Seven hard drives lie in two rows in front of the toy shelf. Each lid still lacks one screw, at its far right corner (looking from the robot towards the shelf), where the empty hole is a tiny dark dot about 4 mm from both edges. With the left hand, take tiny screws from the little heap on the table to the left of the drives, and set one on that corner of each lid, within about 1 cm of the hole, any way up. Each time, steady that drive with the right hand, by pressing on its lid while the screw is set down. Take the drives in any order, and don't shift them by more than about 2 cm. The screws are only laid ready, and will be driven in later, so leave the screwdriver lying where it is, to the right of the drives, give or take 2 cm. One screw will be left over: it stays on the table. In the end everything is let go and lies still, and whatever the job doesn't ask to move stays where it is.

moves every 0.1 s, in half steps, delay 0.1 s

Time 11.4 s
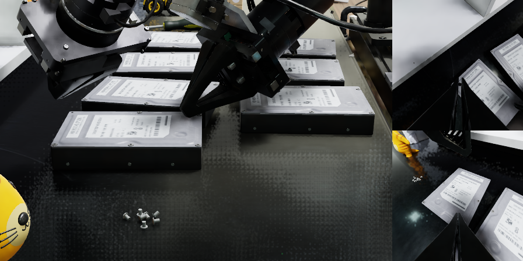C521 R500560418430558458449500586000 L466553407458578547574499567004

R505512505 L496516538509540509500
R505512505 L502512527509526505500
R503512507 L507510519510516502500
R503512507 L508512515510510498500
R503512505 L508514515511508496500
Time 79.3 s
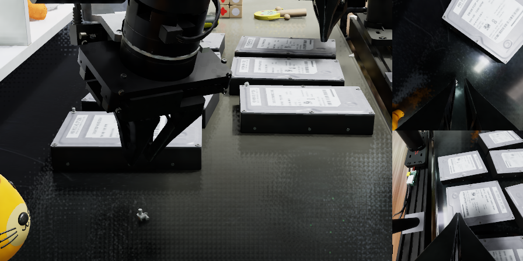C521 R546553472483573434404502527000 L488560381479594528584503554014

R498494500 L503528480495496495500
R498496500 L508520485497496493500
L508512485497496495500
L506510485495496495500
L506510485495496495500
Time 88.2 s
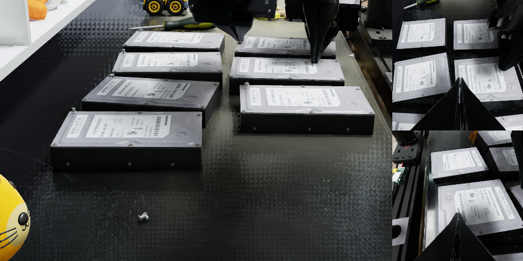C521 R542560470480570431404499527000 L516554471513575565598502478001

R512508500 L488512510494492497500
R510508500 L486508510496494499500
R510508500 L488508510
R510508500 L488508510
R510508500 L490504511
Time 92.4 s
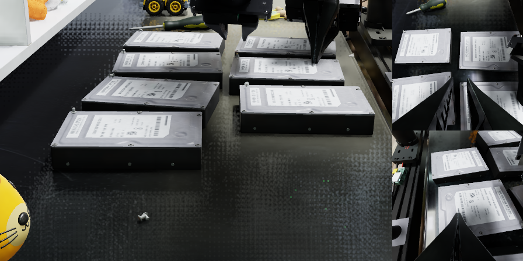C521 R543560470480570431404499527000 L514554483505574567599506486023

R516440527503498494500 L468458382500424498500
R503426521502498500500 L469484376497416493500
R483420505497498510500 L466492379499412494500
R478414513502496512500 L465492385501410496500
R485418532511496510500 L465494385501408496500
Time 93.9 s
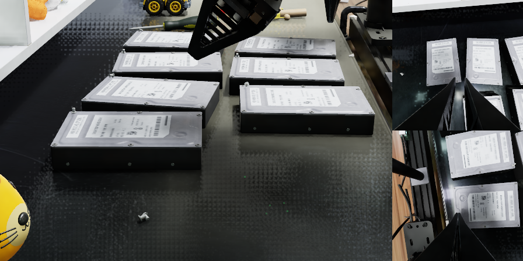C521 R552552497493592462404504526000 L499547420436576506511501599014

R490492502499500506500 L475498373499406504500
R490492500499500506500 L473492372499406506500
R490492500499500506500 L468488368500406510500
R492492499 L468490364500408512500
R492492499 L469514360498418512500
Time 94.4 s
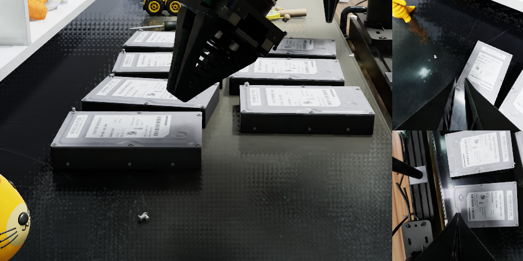C521 R552552497493592463403503526000 L496551396446579470454502589014

R494492499 L468534364496428512500
R494494499 L481546398495454507500
R494494499 L492548434495476503500
R496494499 L503540466496490499500
R496494499 L517544480495496493500
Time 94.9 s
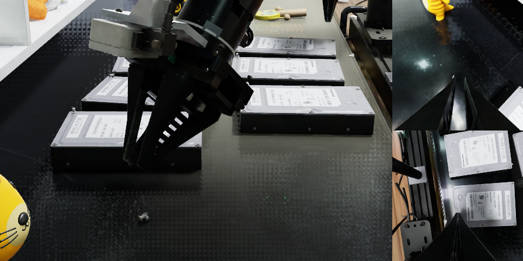C521 R551552497492592462403502526000 L489559376454575453425496566014

R496494499 L516530488495498493500
R498496500 L514516488495498493500
L514506488495498495500
L512502488
L512502488
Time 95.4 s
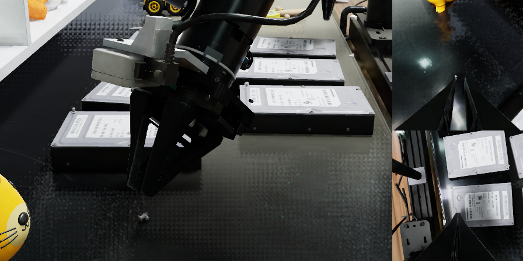C521 R551551497491592462403501526000 L490564375456576452425497566014

L512502488
L510500489
L505498493
L503496494
L501498496
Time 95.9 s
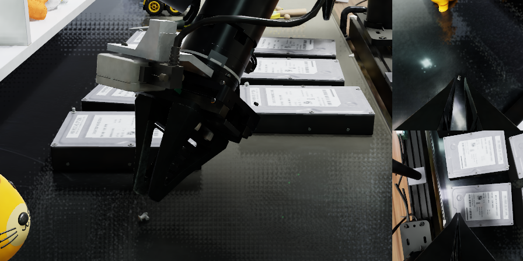C521 R551551497490592462403501526000 L491564374457576451424499565014

hold
hold
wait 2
L498506500
L496510497
L497516495
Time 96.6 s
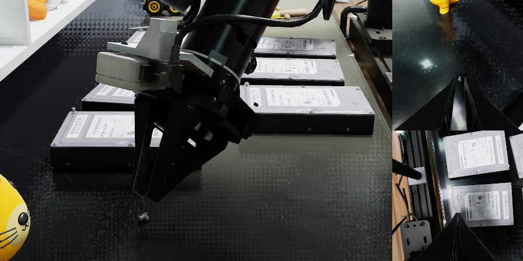C521 R551551497491592462403501526000 L491564374456575450424499565014

L500522498501498494500
L502526500501500492500
L502524500503500494500
L500520502
L502516502
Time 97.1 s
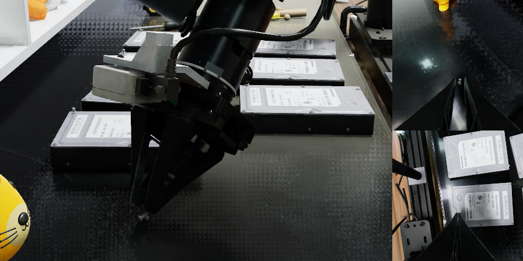C521 R551551497491592462403501526000 L490567373457575450424500564014

L503516505503500494500
L501512504
L501510504
L499508504
L499508504
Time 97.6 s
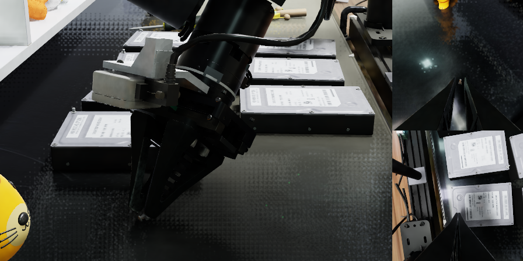C521 R551551497491592462403501526000 L490568373458575450423500564014

L499506504
L495502503
L495500503
L495500503
L495500503
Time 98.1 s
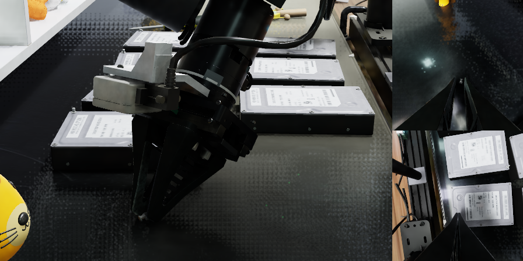C521 R551551497491592462403501526000 L491568373459576450423501564014

L496500501
hold
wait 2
L500500502500502500495
L500500502500502500495
L500500502500502500495
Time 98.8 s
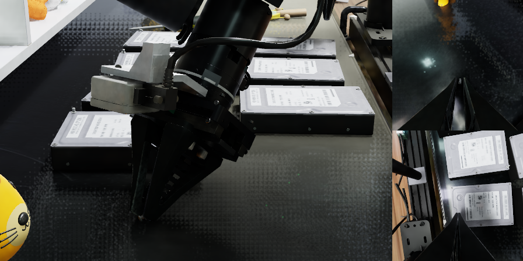C521 R551551497491592462403501526000 L490568373459576450423501564010

L500500502500500500495
L500500502500500500495
hold
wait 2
L496488499499500506508
L490474498498500510500
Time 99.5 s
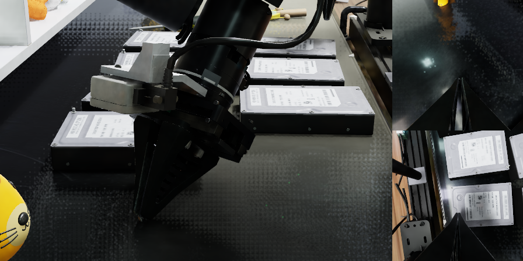C521 R551551497491592462403501526000 L490568373459576450423501564005

L488462498500500514500
L484452498499500518500
L494454513498500512500
L505462531497500504500
L509462548496498499500
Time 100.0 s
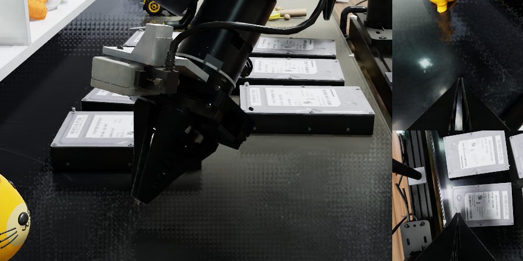C521 R551551497491592462403501526000 L490565375457577452424498565005

L504452553496496501500
L499450544495494505500
L497452534495492509500
L492460515494492513500
L490466502494492513500
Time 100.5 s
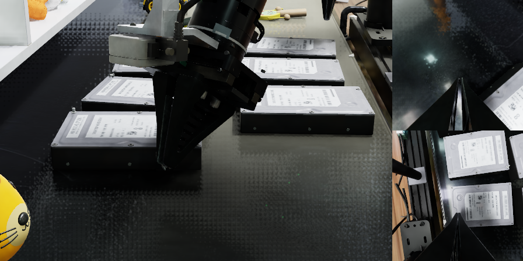C521 R551551497491592462403501526000 L495562386463581454426505568005

L489470494494492513500
L489472494494496511500
L489472494494496511500
L489474494494498511500
L491478495495498509500
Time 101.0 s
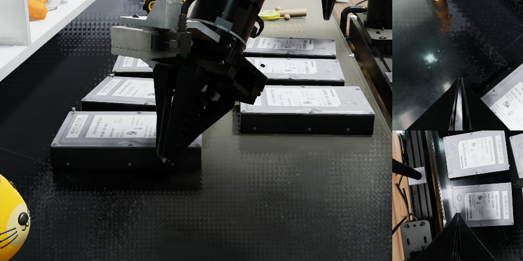C521 R551551497491592462403501526000 L494561386462579452424503565005

L494486497495498505500
L496492499
L496496499
hold
hold
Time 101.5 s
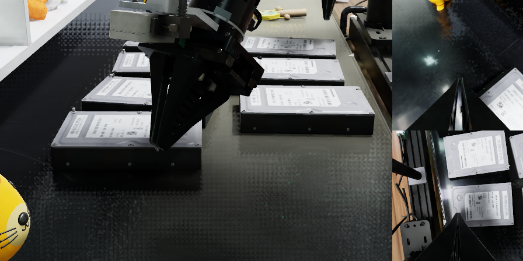C521 R551551497491592462403501526000 L493558386460577450424502565005

hold
L495506479
L491512456
L490528434
L500550423502506488500
L516574450501512480500
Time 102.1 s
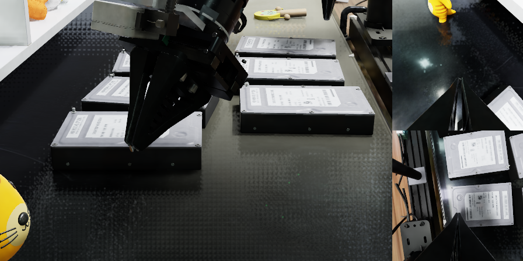C521 R551551497491592462403501526000 L488556378455573448421495561005

L527586480502514476500
L528576502503514478500
L525564506505510483500
L526548504504506484500
L526540504504506486500
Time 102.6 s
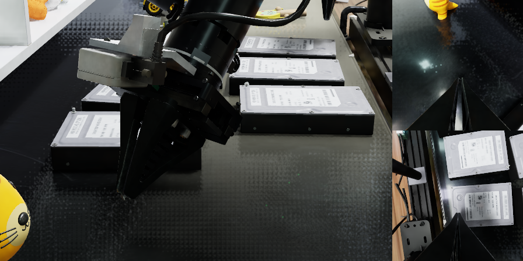C521 R551551497491592462403501526000 L487564373456574449423498564005

L526536502504504486500
L526534502504504486500
L526534502504504486500
L526534502504504486500
L522528503502504490500
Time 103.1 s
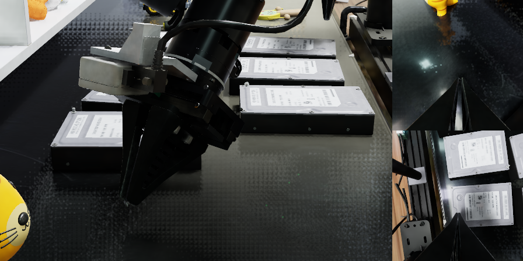C521 R551551497491592462403501526000 L488566373457575450423499564005

L512516502501502494500
L504506501
hold
hold
hold
L500500500500500500514
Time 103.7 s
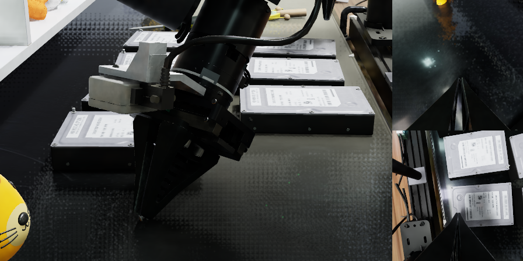C521 R551551497491592462403501526000 L490568373460577451424502565005

L500500500500500500508
hold
hold
hold
hold
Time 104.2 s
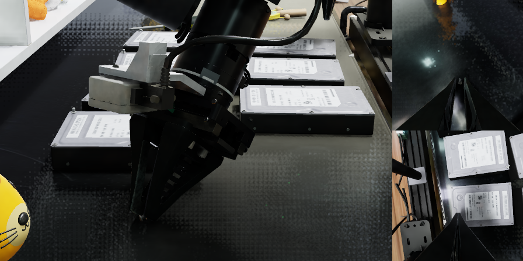C521 R551551497491592462403501526000 L490568373460577451424502565013

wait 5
L500496500493500507500
L500494502484500514500
L506496499477498517500
L510496500471498518500
L513502496476496509500
L515506494484496500500
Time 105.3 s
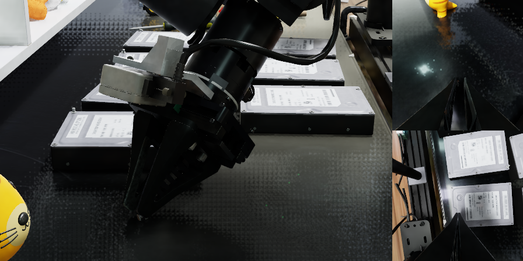C521 R551551497491592462403501526000 L489567373449566445425497566013

L513506496490498497500
L506502499494500497500
L506502501
L506502501
L506502501
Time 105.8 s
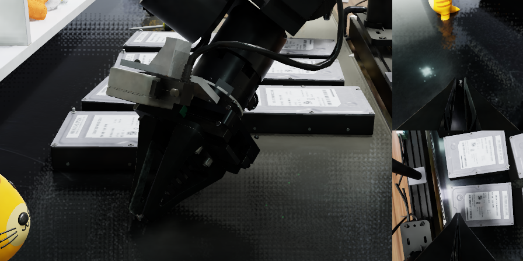C521 R551551497491592462403501526000 L490568372450564442424500565013

L506502501
L504502503
hold
hold
hold
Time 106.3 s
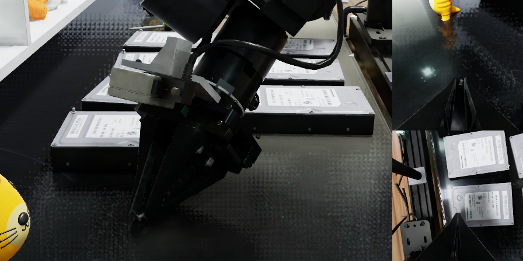C521 R551551497491592462403501526000 L490568372450563441424501565013

hold
L501500504
L501500508
L499500506
L497500506
L497500504
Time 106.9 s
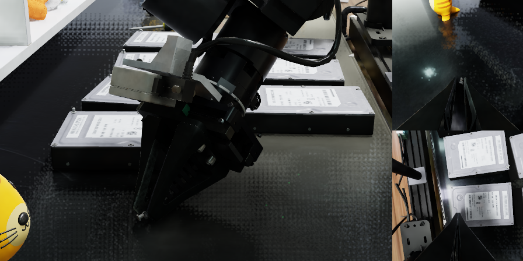C521 R551551497491592462403501526000 L491568373451563440424503565013

L497500504
L497500504
L497500504
L497500504
L495500503
L495500503
L495500503
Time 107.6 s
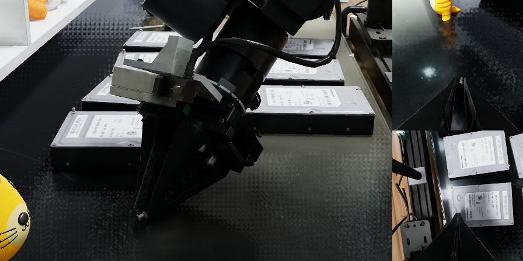C521 R551551497491592462403501526000 L491568373451563440424502565013

L495498503
L495498503
L495498503
L495498503
L496498501
L498498502500502500495
L498498502500502500495
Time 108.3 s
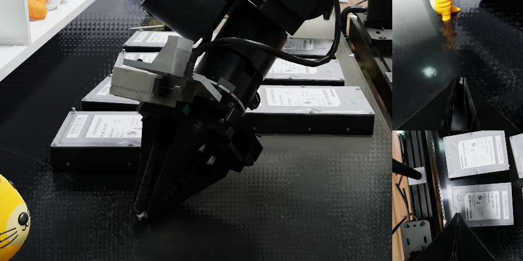C521 R551551497491592462403501526000 L491568373451563440424503564012

L498500502500502500495
L498500502502502500495
hold
hold
hold
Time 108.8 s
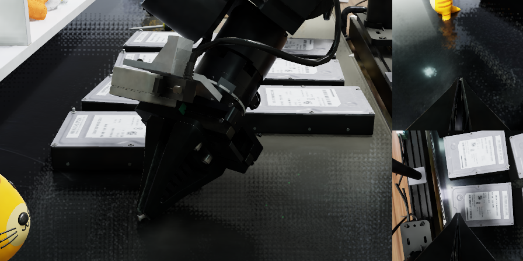C521 R551551497491592462403501526000 L491568373451563440424502565005

L492486501499502506508
L488474500500502510500
L486462498500500514500
L487454494495498517500
L499458506493496509500
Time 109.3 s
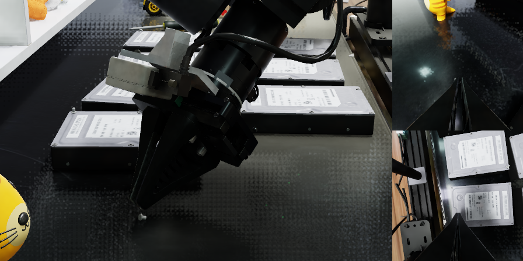C521 R551551497491592462403501526000 L489566375447564444426497567005

L513466522492494501500
L519462537492492499500
L512450540491486505500
L503444533492482513500
L497446522491480517500
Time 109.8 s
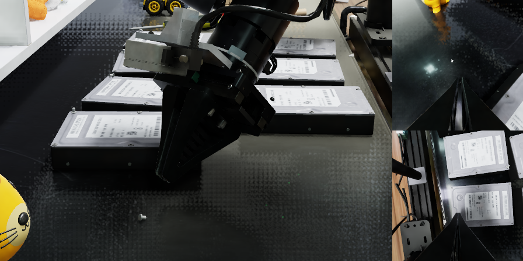C521 R551551497491592462403501526000 L494564385452570447430506571005

L492454501491482519500
L485460490491484521500
L486466484491486519500
L486468484492488515500
L486468486490490515500
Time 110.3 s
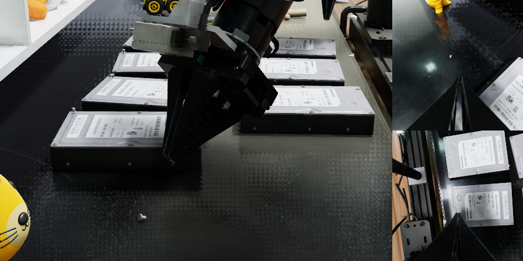C521 R551551497491592462403501526000 L495562388453569445427504568005

L486468486490492513500
L490474486490492511500
L494482489493494509500
L497490493495496505500
L499494496
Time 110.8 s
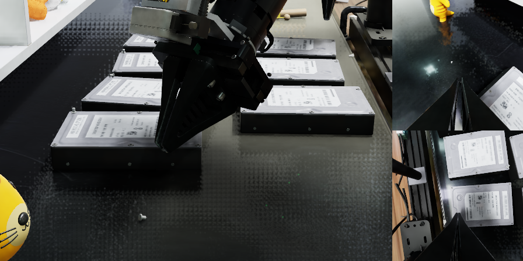C521 R551551497491592462403501526000 L494559387452564441424503565005

hold
hold
hold
hold
L503482521500514500500
L508462540500526500500
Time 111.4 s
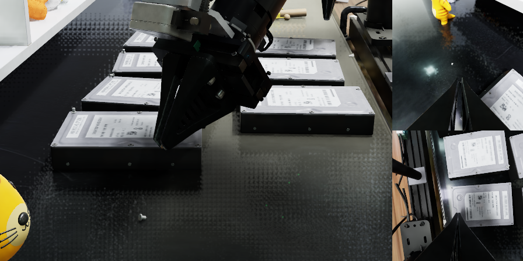C521 R551551497491592462403501526000 L494557386451563440424502565005

L518454578500550498500
L526462607499568496500
L534486623495580491500
L542512620490586486500
L543526614488588484500
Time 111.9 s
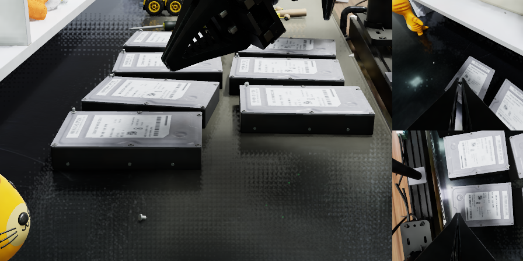C521 R551551497491592462403501526000 L495545406427559464452495588005

L540528611488590486500
L540528611488594488500
L542532610485596490500
L542536610483598489500
L543538612483600491500
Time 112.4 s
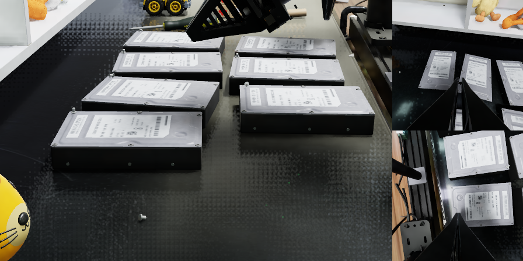C521 R551551497491592462403501526000 L499543429418556506505496600005

R497512491 L545538614485604492500
R496524485 L551542617485606492500
R500538486 L553546617487608492500
R513554492503502490500 L555538618489608492500
R514552500505504491500 L552526619495608495500
